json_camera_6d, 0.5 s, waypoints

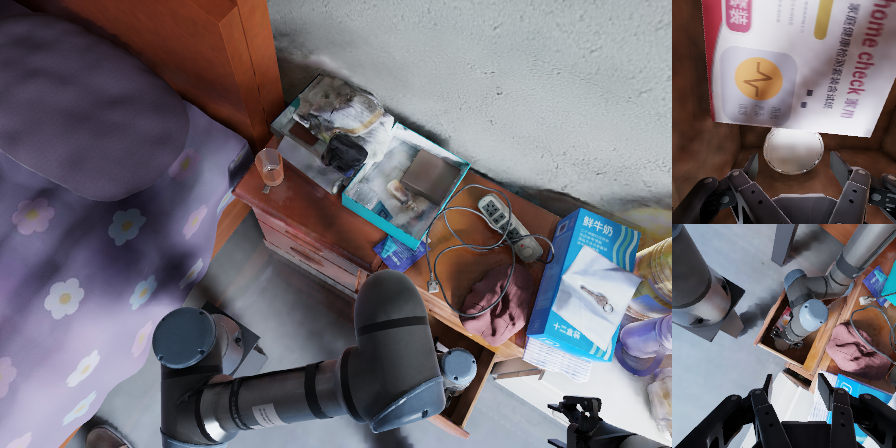R 401 368 811, -23 11 97, 7 -99 13, 59. L 333 447 1256, 19 43 88, 48 -82 30, 88. Camera 1072, 0 -37 -93
{"right": {"position": [0.401, 0.368, 0.811], "rotation": [-0.971, -0.093, -0.221, 0.065, -0.989, 0.131], "gripper": 0.059}, "left": {"position": [0.333, 0.447, 1.256], "rotation": [-0.853, -0.371, 0.366, 0.485, -0.823, 0.296], "gripper": 0.088}}

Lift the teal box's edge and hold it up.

{"right": {"position": [0.401, 0.368, 0.811], "rotation": [-0.971, -0.094, -0.221, 0.066, -0.989, 0.131], "gripper": 0.058}, "left": {"position": [0.262, 0.373, 1.174], "rotation": [-0.539, -0.833, 0.127, 0.839, -0.518, 0.167], "gripper": 0.088}}
